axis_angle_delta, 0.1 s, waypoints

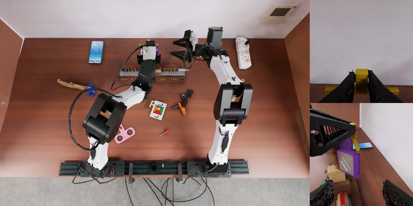R 541 -85 208, 23 95 -19, 97 -23 3, 52. L 546 33 235, 100 2 4, 2 -100 0, 13. Camera 38 5 903, 31 0 -95, 0 -100 0

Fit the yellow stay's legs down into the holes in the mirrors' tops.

right position: 0.0 -0.1 0.0; rotation: -0.69 0.08 -0.72 0.7; gripper: 5.2
left position: 0.0 -0.4 0.1; rotation: -0.31 -0.74 -0.59 1.4; gripper: 0.0
